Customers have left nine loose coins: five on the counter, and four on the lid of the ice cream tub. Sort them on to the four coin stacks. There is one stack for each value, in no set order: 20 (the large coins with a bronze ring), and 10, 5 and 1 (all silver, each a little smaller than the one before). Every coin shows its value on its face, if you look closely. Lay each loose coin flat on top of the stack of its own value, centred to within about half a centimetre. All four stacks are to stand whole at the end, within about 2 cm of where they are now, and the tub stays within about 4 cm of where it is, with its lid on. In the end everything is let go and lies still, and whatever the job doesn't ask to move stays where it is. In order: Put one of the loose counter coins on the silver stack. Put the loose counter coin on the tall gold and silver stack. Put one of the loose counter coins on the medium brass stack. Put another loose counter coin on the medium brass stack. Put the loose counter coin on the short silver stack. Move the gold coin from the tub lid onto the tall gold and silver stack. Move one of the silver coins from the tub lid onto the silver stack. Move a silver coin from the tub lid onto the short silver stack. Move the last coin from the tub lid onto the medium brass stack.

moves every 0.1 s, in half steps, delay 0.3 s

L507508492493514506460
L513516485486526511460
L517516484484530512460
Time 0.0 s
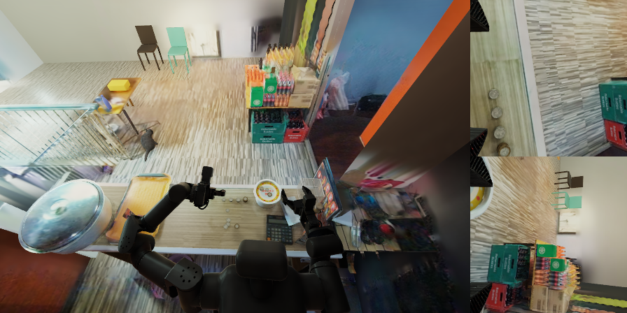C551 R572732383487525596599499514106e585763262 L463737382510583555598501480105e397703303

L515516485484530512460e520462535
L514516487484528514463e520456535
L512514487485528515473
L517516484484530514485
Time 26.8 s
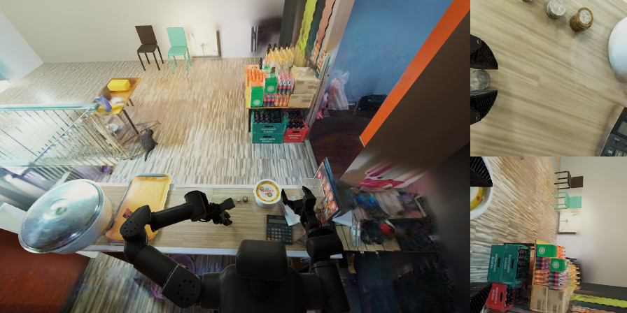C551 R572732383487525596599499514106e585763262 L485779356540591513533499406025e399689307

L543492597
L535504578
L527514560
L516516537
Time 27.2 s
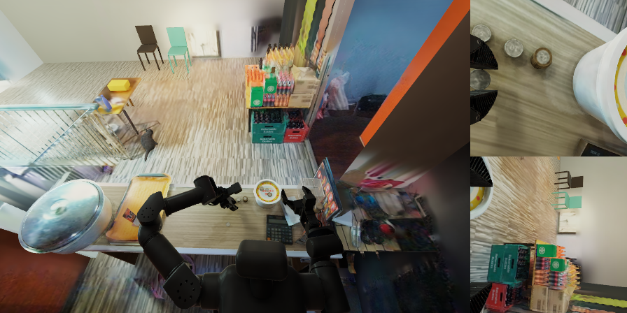C551 R572732383487525596599499514106e585763262 L494775376540591513533499405025e411687320

L511516524
L505512513
L504508507
L503504503
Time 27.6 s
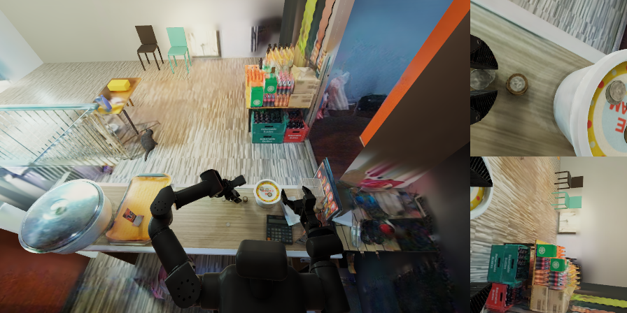C551 R572732383487525596599499514106e585763262 L499777386540590514533500406025e419688326

hold
hold
hold
L500504500
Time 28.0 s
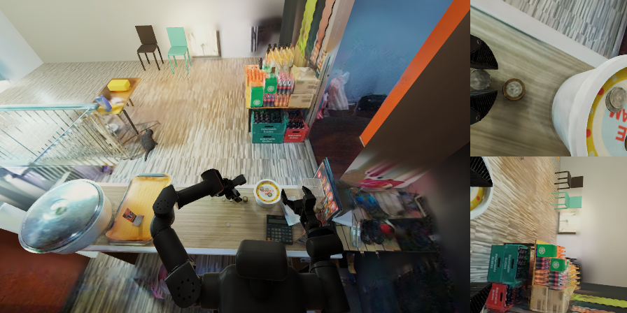C551 R572732383487525596599499514106e585763262 L500778388540590514533500406025e421689328

L500510498
L500508498
hold
L500500502500500500514
L500500502500500500509
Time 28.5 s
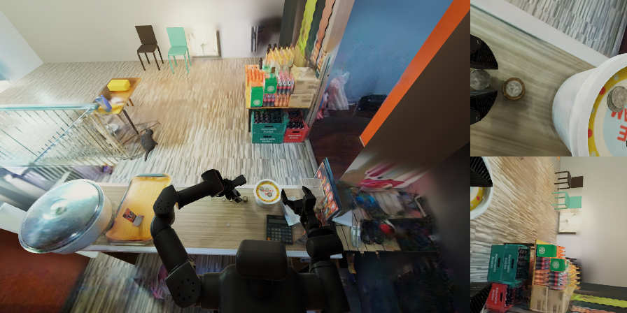C551 R572732383487525596599499514106e585763262 L500779388540590514533500406025e421689328

L500500500500500500506
hold
hold
hold
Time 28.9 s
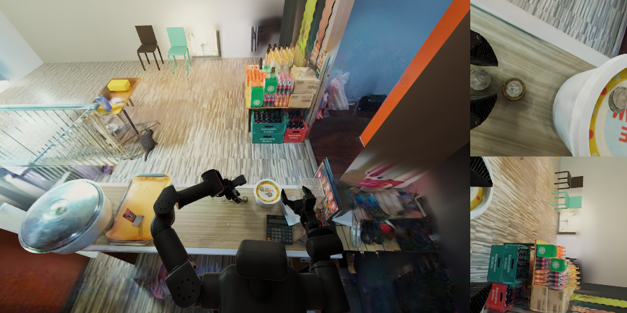C551 R572732383487525596599499514106e585763262 L500780388540590514533500406033e421689328

L500492500
L500484500
L490478480499502506500
L481478459497504513500
L470484435496508519500
L460492419496510521500
L456504409494510522500
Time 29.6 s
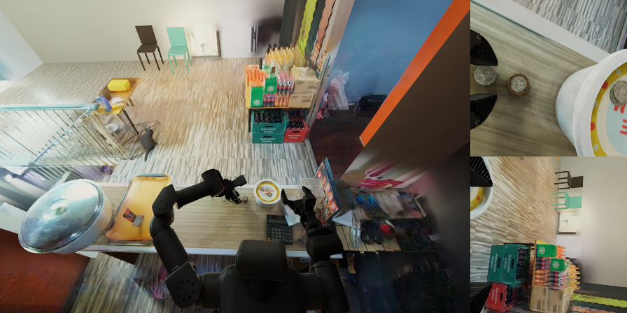C551 R572732383487525596599499514106e585763262 L498777385537592512532500405034e421687327

L458512409495510524500
L461518414495510524500
L462518418494510522500
L467516433494510522500
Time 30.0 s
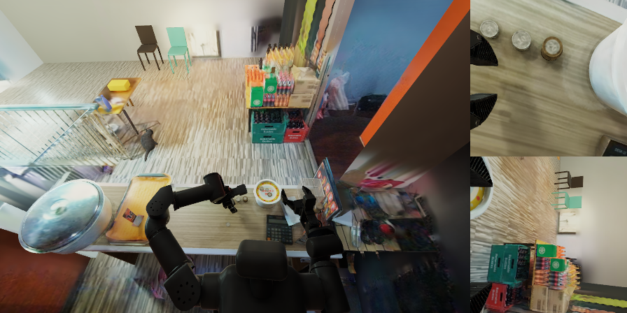C551 R572732383487525596599499514106e585763262 L490777368523597507526501403034e418683325

L475514448494508520500
L487510466495506515500
L489508476496506511500e521476510
L493504485499504506500e515470505
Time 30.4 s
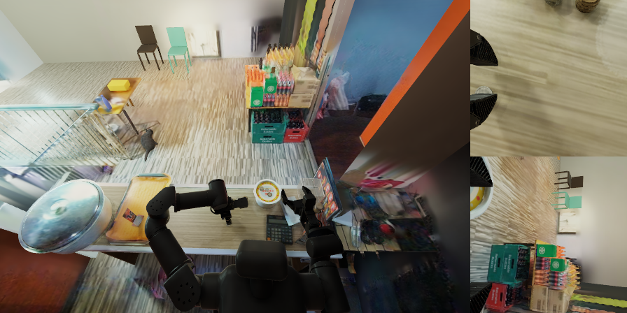C551 R572732383487525596599499514106e585763262 L483781353507600502520501402034e419682326

L493500495
hold
hold
hold
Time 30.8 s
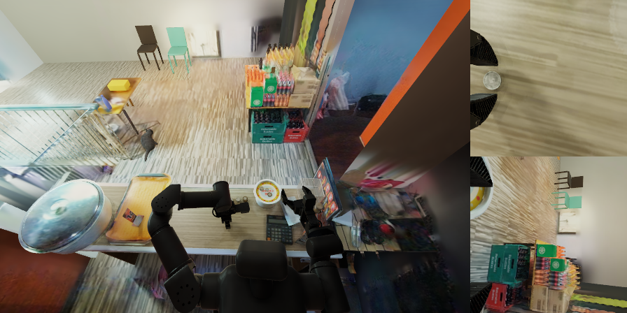C551 R572732383487525596599499514106e585763262 L481782348501600500516500401034e422679327

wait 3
L500506500
L500514500
L500518500
L500516500e509494504
L498510500e509488502
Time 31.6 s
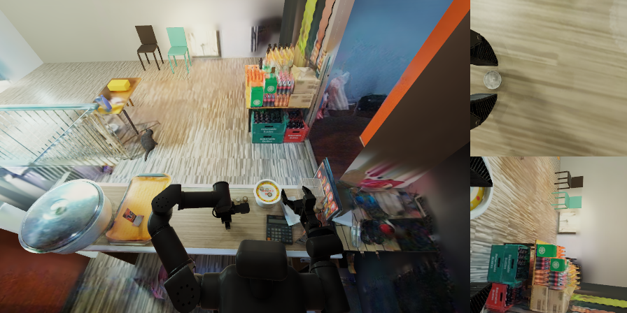C551 R572732383487525596599499514106e585763262 L481783348500600501516500401034e422679327

L495506503
L498502502498500500485
L500502502498500500485
L500502500500500500488
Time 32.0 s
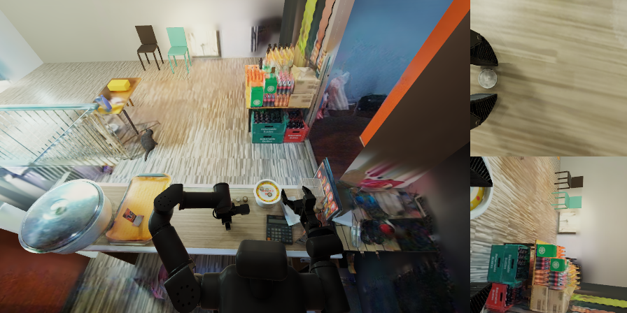C551 R572732383487525596599499514106e585763262 L481786348500600500516500401034e423678328

L500502498500500500495
L500502498500498500495
L500502498500498500495
L500496498498500500505
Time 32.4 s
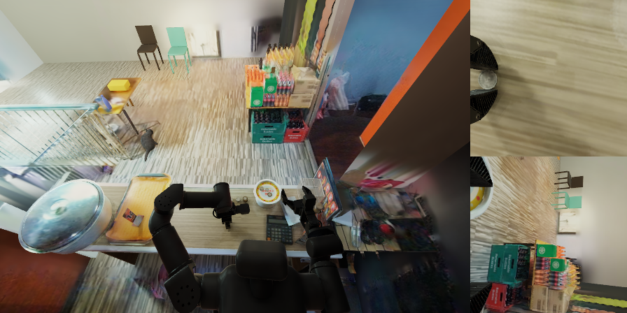C551 R572732383487525596599499514106e585763262 L481786348500600500516500401024e424678328

L500488498
L501478522
L505474542
L507470572
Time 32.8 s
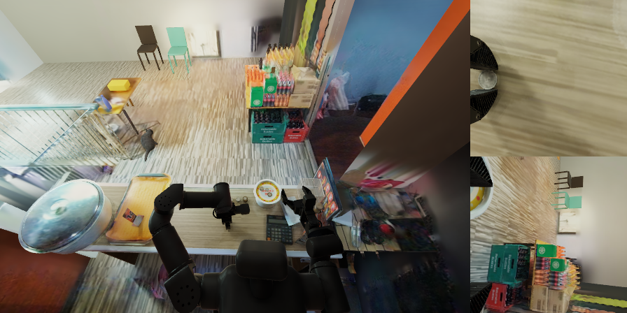C551 R572732383487525596599499514106e585763262 L481785348500600500516500401024e424677328

L508468586e533470509
L508480596
L505492599
L505504591
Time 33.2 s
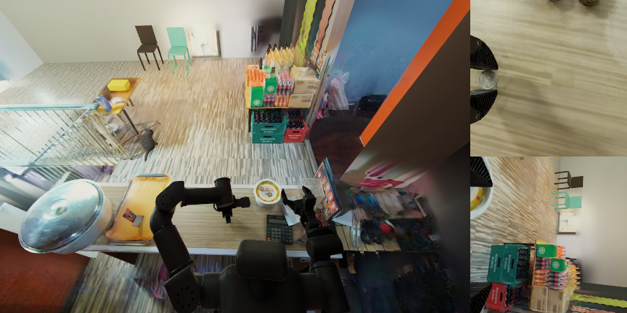C551 R572732383487525596599499514106e585763262 L482780357500600499516499401024e427674329

L504510587
L502516569
L501518555
L502516536
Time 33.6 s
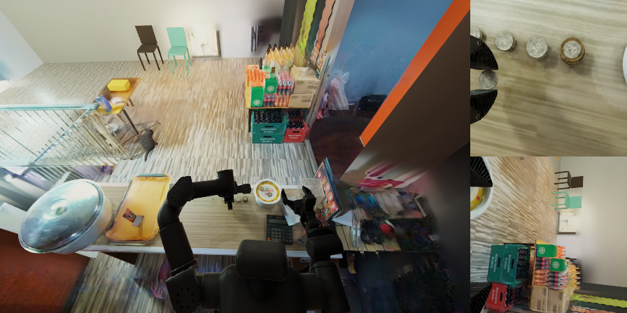C551 R572732383487525596599499514106e585763262 L485779376500600500515499401024e436672332

L499512525
L499506515
L498504509
L499502504
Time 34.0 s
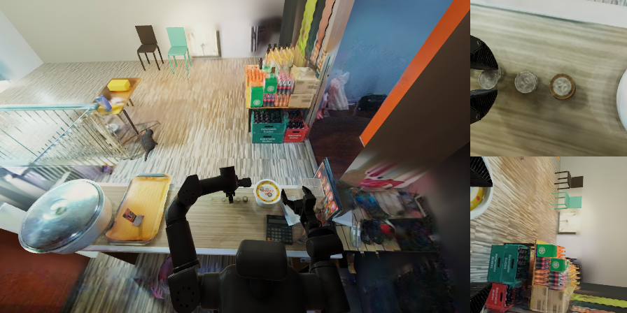C551 R572732383487525596599499514106e585763262 L485781386500600500516500401024e442675334

hold
hold
hold
L498508500
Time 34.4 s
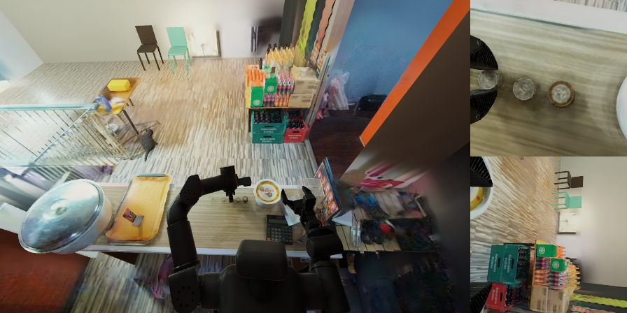C551 R572732383487525596599499514106e585763262 L485782388500600500516500401024e443676335

L498512500
L498508500
hold
L498500500502500500514
L498500500502500500507
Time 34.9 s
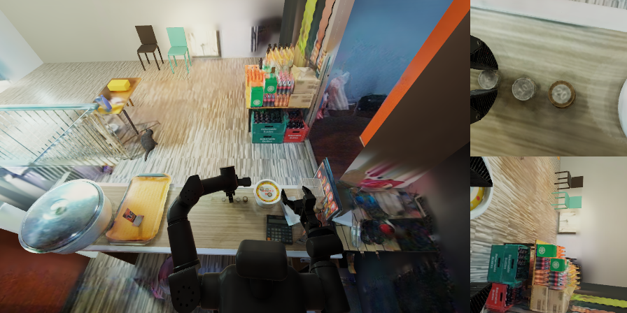C551 R572732383487525596599499514106e585763262 L485783388500600499516499401024e443677335

hold
hold
hold
hold
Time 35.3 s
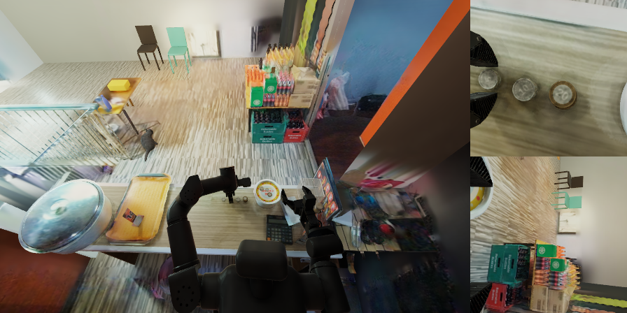C551 R572732383487525596599499514106e585763262 L485784388500600500516500401031e443677335

L502492500
L500484500
L520468500499504496508
L539458500498508492508
L566438500501512487506
L580426499501514487500
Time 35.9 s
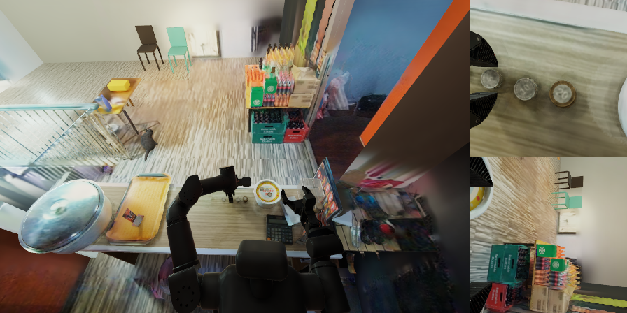C551 R572732383487525596599499514106e585763262 L485782388500600500516500401031e443676335

L591420497501514485500
L592424499501514485500e524480499
L592428499501514485500e527486500
L596432498501514485500
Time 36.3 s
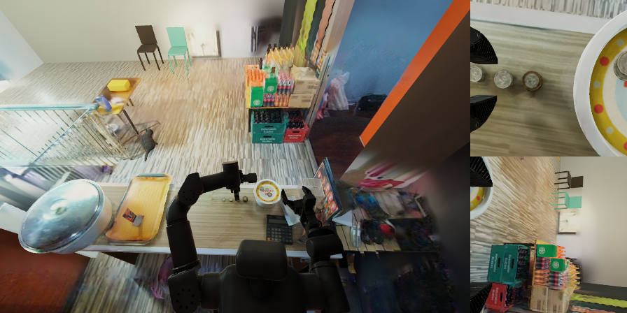C551 R572732383487525596599499514106e585763262 L498769387509600499508498400038e445670334

L602444497501514487500
L604452498501514487500
L605478496501514485500
L604498498501514485500
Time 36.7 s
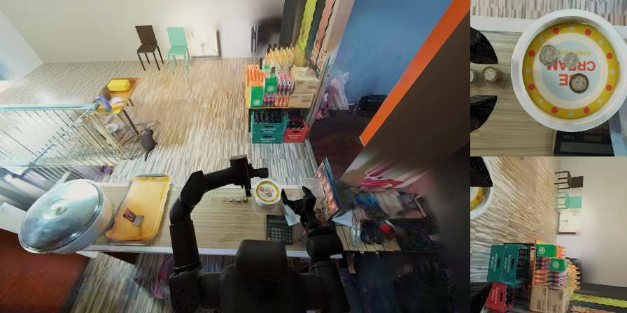C551 R572732383487525596599499514106e585763262 L517755386519598498498498400038e452667334

L585516494499512488500
L567518496499512488500e528542508
L543516499498508492500e514540507
L533516493496506493500
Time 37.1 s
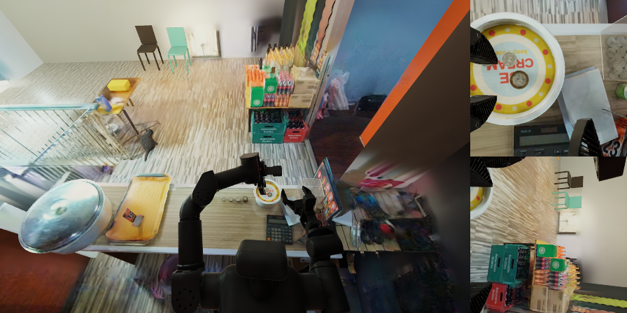C551 R572732383487525596599499514106e585763262 L538751385528596496488499401038e462669335

L520510496499504494500
L510506500
L504502501
hold
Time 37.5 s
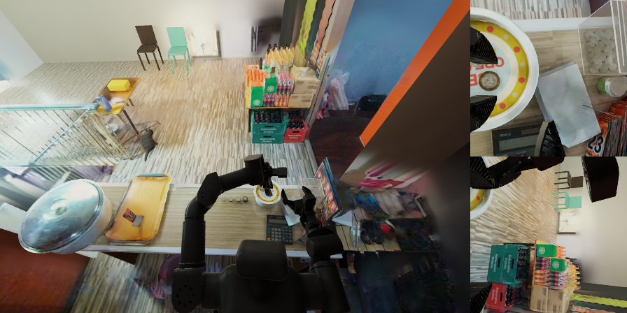C551 R572732383487525596599499514106e585763262 L547754385533594494482500402038e465675336

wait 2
L505504495
L509508492
L507524492
L503538495
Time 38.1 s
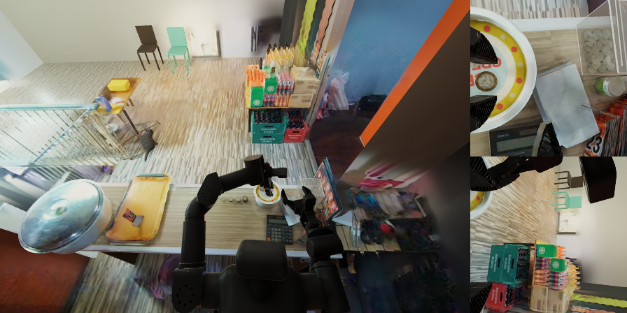C551 R572732383487525596599499514106e585763262 L547754385534594494482500402038e466676336

L499532496
L498522498
L498512500e497520503
L498510500e497520503
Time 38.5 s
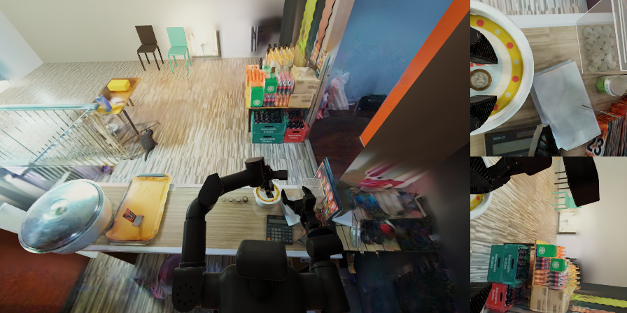C551 R572732383487525596599499514106e585763262 L549759384534594494482500402038e466678336

L501504496498500500486
L500500498500500500486
L498500502500500500489
L498502500500500500495
